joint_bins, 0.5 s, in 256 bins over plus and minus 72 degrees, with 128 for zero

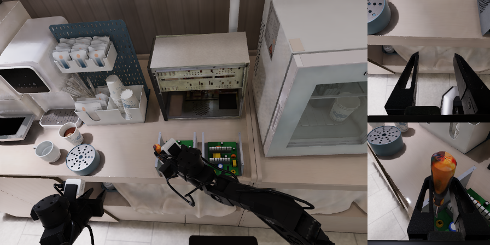R joints 57 130 -94 -21 -5 2, 351 175 173, 60 76 -25, 78 -63 -3, 20. L joints 23 57 -37 17 -21 14, 224 358 168, 82 -2 -58, -3 -100 0, 38. Camera 0 6 845, 56 12 -82, 4 -99 -12

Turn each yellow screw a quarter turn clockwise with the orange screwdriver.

107 146 84 165 208 102 0 128 128 128 128 128 128 97
